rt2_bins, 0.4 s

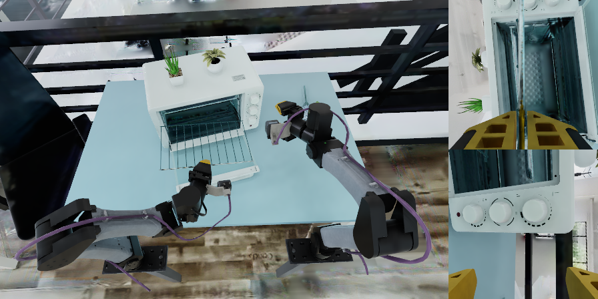R 404 -200 244, 81 48 -34, 37 4 93, 61. L 248 52 205, 95 -29 -8, -6 8 -99, 4. Camera -140 -4 893, 54 0 -84, -4 -100 -2

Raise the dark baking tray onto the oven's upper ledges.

0 134 91 138 126 139 129 92 134 115 100 134 131 120 255
